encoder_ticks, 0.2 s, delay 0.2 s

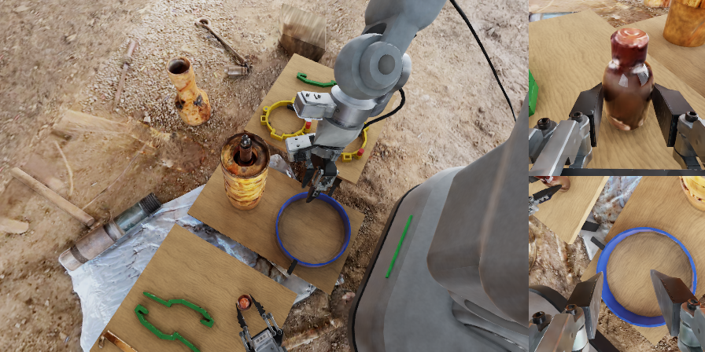R joints 19 48 -89 121 122 -25 32, 275 8 292, 0 43 -90, 59 -73 -34, 41. L joints 98 -50 -16 -78 -27 -36 16, 286 277 136, 81 -46 -36, -50 -87 0, 37. Camera 255 238 917, 18 -32 -93, -87 -49 0
2263,2596,1041,3428,3440,1768,2414,41,3169,1478,1868,1164,1744,1642,2235,37

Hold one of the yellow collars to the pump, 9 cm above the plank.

2275,2600,1028,3428,3442,1773,2411,42,3171,1464,1848,1169,1756,1652,2251,14
